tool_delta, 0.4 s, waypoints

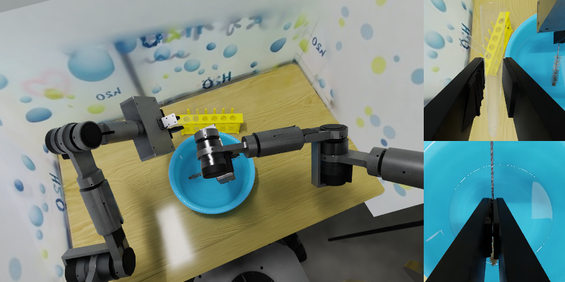R 35 790 278, 15 98 14, 33 9 -94, 2. L -101 662 348, 40 78 48, 36 35 -86, 19. Camera 891, 0 91 41, 100 0 0

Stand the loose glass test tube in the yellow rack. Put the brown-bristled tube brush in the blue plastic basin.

R487507528502502497499 L507483494504515490497
